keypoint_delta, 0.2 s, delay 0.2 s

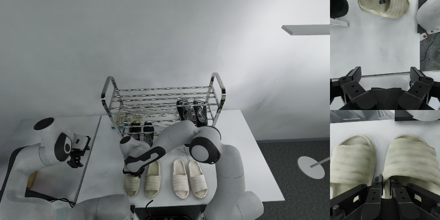R -205 1048 303, 12 93 -34, -99 11 -4, 10. L -458 767 321, 3 100 1, -5 1 -100, 85. Camera 1135, -1 76 65, 100 2 0

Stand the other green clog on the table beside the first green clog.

R501523507492501498512499498 L500500500500500500500500500
